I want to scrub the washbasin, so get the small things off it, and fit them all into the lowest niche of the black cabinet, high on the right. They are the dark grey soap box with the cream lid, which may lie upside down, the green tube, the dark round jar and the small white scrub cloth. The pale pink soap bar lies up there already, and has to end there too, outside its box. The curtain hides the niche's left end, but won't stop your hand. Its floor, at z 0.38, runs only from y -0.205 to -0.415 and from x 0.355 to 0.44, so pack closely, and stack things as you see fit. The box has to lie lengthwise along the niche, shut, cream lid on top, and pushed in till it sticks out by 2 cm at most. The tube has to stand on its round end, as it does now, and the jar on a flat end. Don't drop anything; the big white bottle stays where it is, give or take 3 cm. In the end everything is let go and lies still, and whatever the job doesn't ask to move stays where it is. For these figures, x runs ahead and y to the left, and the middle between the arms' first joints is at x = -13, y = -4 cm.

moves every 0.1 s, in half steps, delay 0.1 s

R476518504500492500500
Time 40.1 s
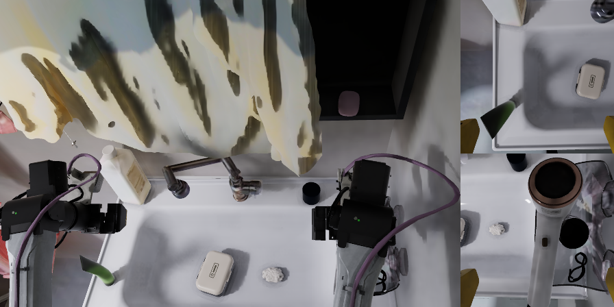C552 R532687344503590543599502490094 L397687361503590544600500493095

R452536509502482499500
R433550513504474499500
R447530512506480500500
R452524519512482498492
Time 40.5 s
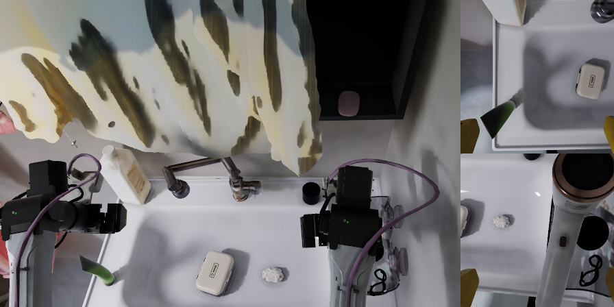C552 R525695344498592540600502500094 L397687361503590544600500493095

R449528523513482500492
R431542520511476500495
R449526518511482500500
R452528521513482500500
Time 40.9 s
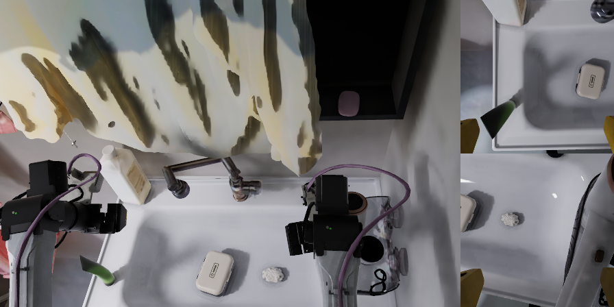C552 R516702346493591540599502512086 L397687361503590544600500493095

R453534523513480500500
R440548521513474500500
R454532519511480500500
R457534522513478502493
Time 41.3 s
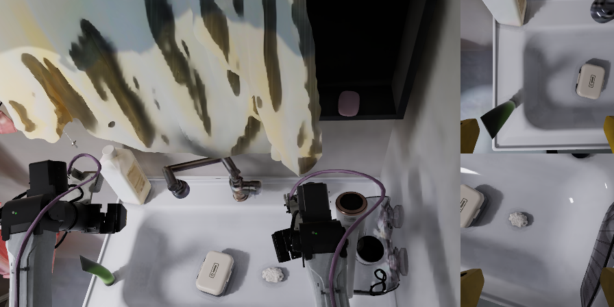C552 R509710347489591540598502522086 L397687361503590544600500493095

R454538525516474503493
R444558522514466504500
R452540519512472504500
R455538522513470506500
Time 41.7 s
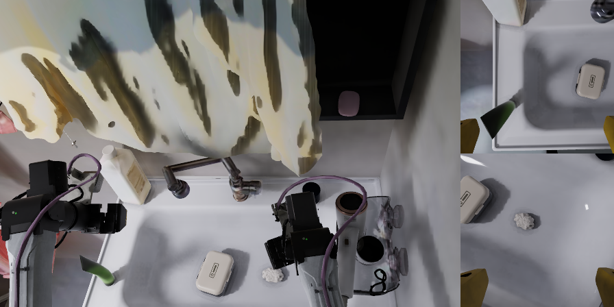C552 R503719349485590540595501533080 L397687361503590544600500493095

R454546527513468506500
R449570523510462505500
R455554518508470504500
R460550519510468505500
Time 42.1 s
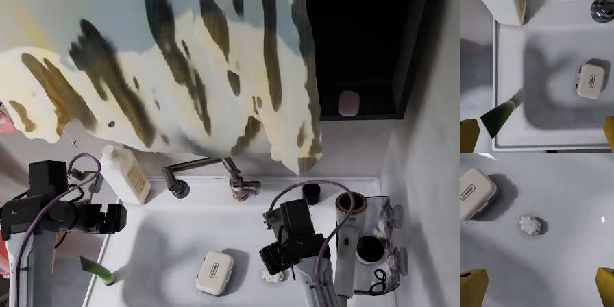C552 R499729350480590539590501545080 L397687361503590544600500493095

R462552524513466508500
R461572520511462507500
R465558515508470506500
R470554517511468507500
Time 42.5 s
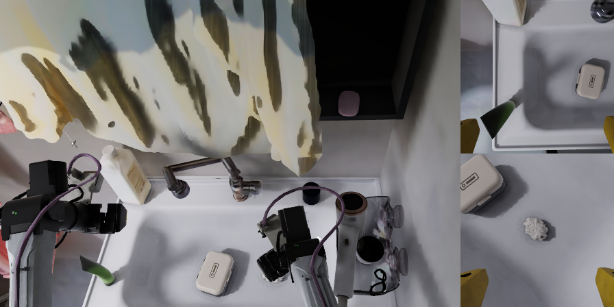C552 R495740352474589536583501556080 L397687361503590544600500493095

R471554519513466508500
R470572517512462509500
R476556511509470507500
R480554516512468509500
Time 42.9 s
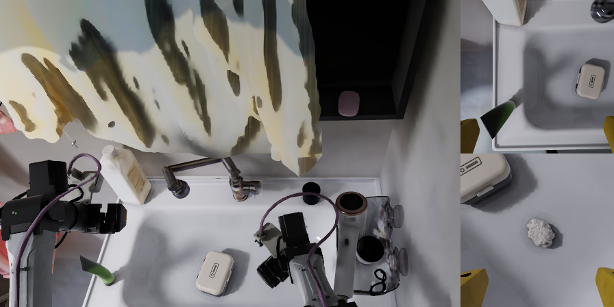C552 R493751352468589533574502567080 L397687361503590544600500493095

R484556521514468510500
R485570516510466509500
R486558507507470508500
R484544508510472509500
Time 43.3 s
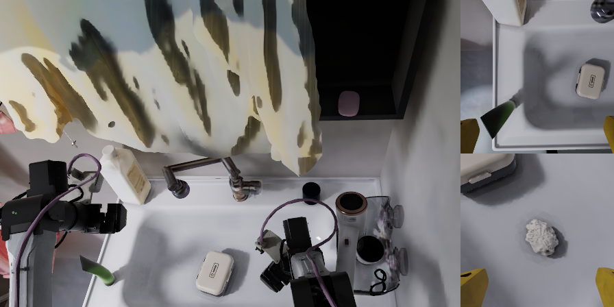C552 R492763354463588529565502576080 L397687361503590544600500493095

R485534512512474509500
R486536507509478507500
R487534500505480507500
R487526498505482507500
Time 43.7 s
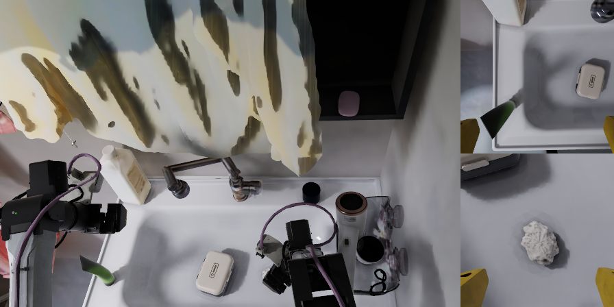C552 R491769356459587528557500582080 L397687361503590544600500493095

R489522498503486508500
R489520498503486508500
R490518497501488508500
R490518497501488508500
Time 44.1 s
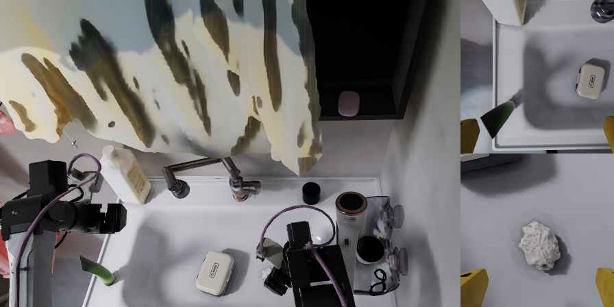C552 R491773356458586527552499585080 L397687361503590544600500493095

R490516497501490508500
R489510500501490508500
R489504500501492508500
R489500500501494508500
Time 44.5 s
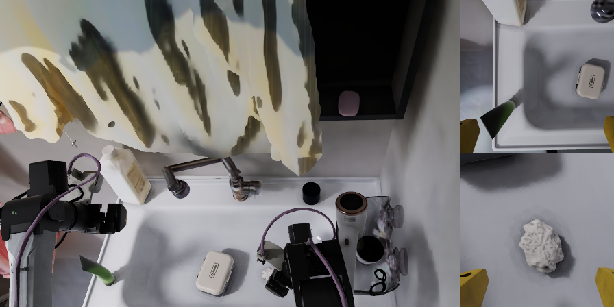C552 R491776356456586525550499587080 L397687361503590544600500493095

R490496501501496508500
R492498501500496506500
R491498499500496506500
R492498501500498506500
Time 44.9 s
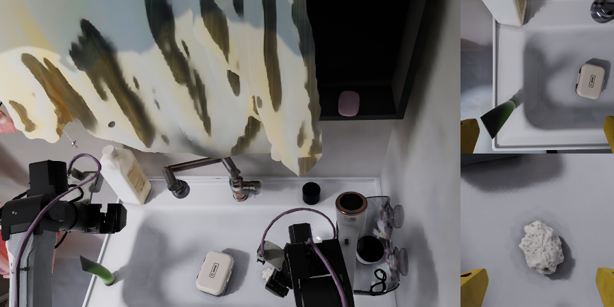C552 R491776356455586525549500587080 L397687361503590544600500493095

R494498500
hold
hold
hold
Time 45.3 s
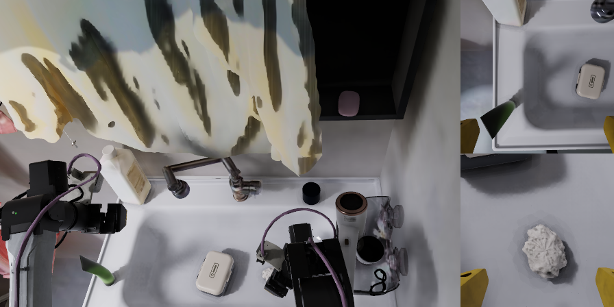C552 R490776356453585525548501588080 L397687361503590544600500493095

hold
hold
R497520503499496498500
R492540507499490498500
R487556511499486498500
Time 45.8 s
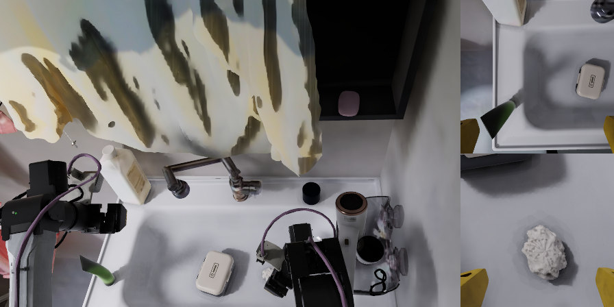C552 R490777356453585524547501588080 L397687361503590544600500493095

R484558514502484499500
R481554517504482501500
R479552518506482500500
R481532513506484500495
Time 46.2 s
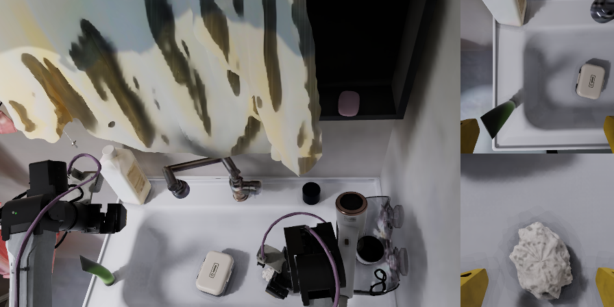C552 R489788358452585520543503590080 L397687361503590544600500493095

R483514506504488501495
R487498500504492501490
R488500496502494499490
R488502491500494500490
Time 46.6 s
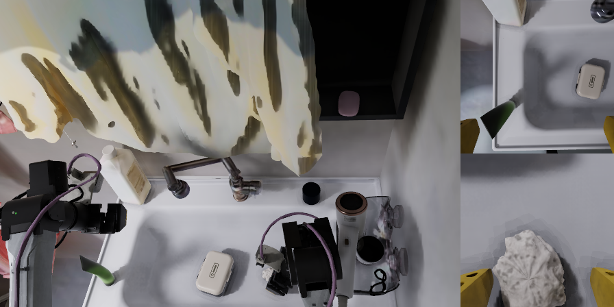C552 R488790360451585520539501592069 L397687361503590544600500493095

R490502491500496500490
R493502492498496501490
R497502492498498501490
R499502492498498501490
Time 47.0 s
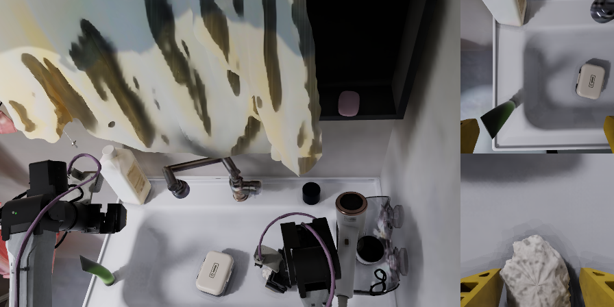C552 R487790360451585520538500593054 L397687361503590544600500493094

R499502492497500499490
R500504494497500499490
R500504494497500499490
R502502493497502499490
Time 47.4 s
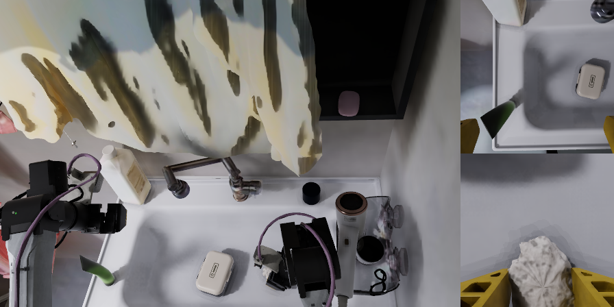C552 R487790360450584520537500593041 L397687361503590544600500493094

R502502495497502499490
R502502495497502499495
R502502495497500499495
R497460499498516501495
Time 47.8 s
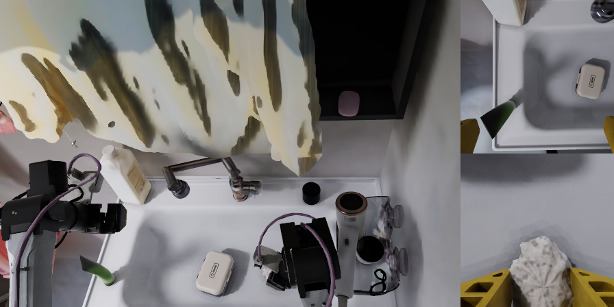C552 R487790359450584520537500593039 L397687361503590544600500493094

R491416503499532503505
R489374512501546504500
R491346535510554505500
R507344542513558506500
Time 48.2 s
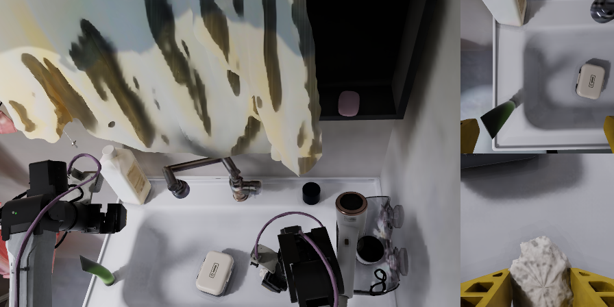C552 R484779357452584524547502588039 L397687361503590544600500493094

R519354529507560508500
R533362520505558509500
R538362518506556511500
R545360520508554512500
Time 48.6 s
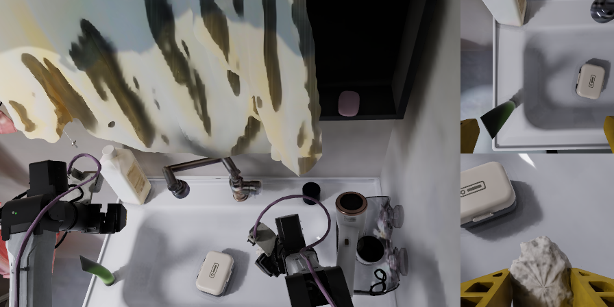C552 R485756361456579542568499573039 L397687361503590544600500493094

R551356524512554511500
R554346534517554511500
R557338535520554510500
R559336534522554509500
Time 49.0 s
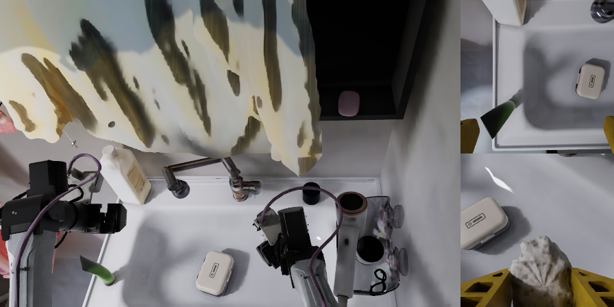C552 R490736362462575554583501556039 L397687361503590544600500493094

R560338532522554507500
R564338530524554506500
R568336529525556506500
R573334527527556503500
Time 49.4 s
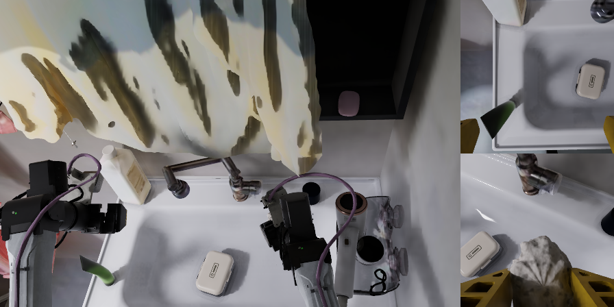C552 R496715366472569567593501537039 L397687361503590544600500493094

R578332528529556503500
R564374520524542502500
R571376519523544500500
R576372517523546500500
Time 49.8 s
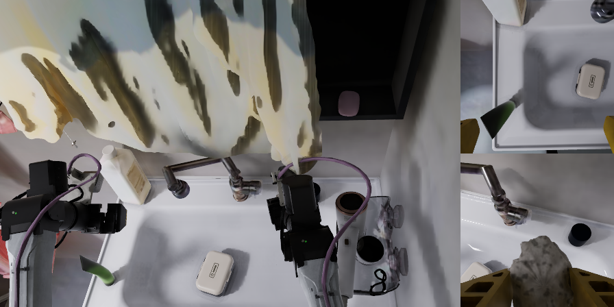C552 R503697369485563576598501518039 L397687361503590544600500493094

R590344527529550498500
R575372524529540498500
R578382521527540497500
R584386521524542496500
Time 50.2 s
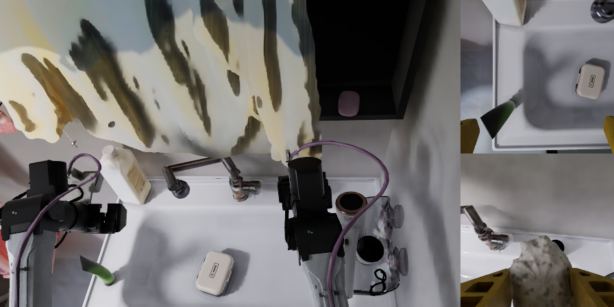C552 R511681372499556583600500501039 L397687361503590544600500493094

R600360530528548496500
R582378522528540496500
R586382516528540494500
R593384516525542493500
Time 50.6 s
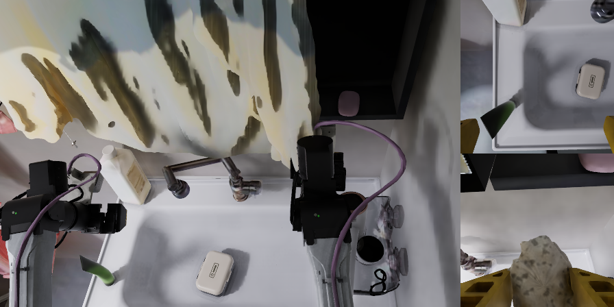C552 R521668377513551585599500485039 L397687361503590544600500493094

R613366526529548492500
R590388515527538492500
R591390510527538492500
R563420499521528493500
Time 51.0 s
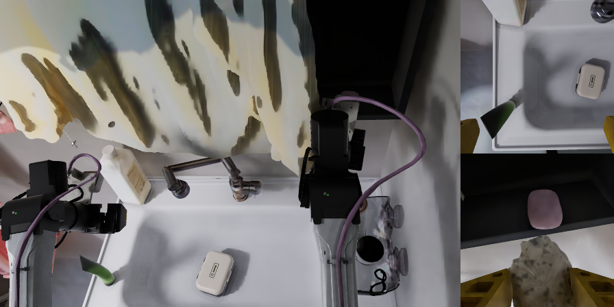C552 R533656382528544585595499469039 L397687361503590544600500493094

R551430499520522495500
R532450489516516497500
R526452489516514497500
R524450489518512496500
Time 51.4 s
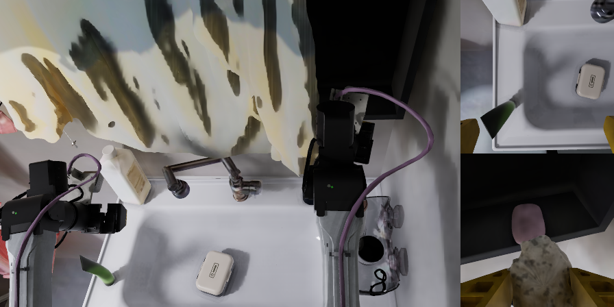C552 R537653383533543584593498464039 L397687361503590544600500493094

R524448491518512496500
R521452493518510496500
R513458495516508497500
R506474498510504499500
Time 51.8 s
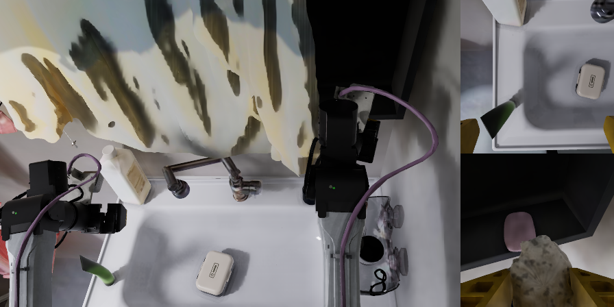C552 R539649382538539584592498460039 L397687361503590544600500493094

R501482497506502500500
R499488498
R497494499
hold
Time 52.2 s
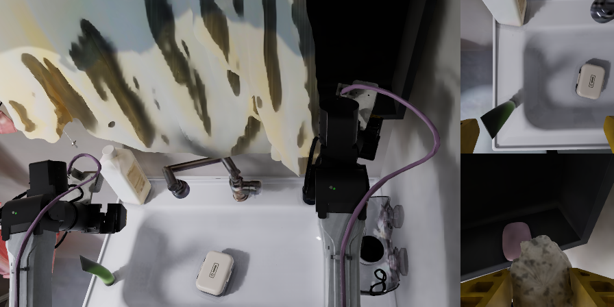C552 R540647382539536585591499458039 L397687361503590544600500493094

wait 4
R501508527498496501500
R503514556496492501500
R502518565494490502500
R502534584490488501500
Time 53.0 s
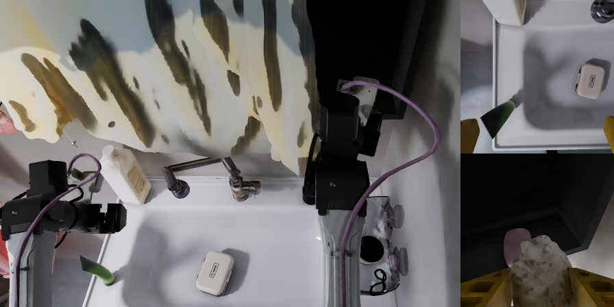C552 R541645385539535585591500458039 L397687361503590544600500493094

R501542587488486502500
R500536577488486502500
R498538566488486502500
R498540554485488501500
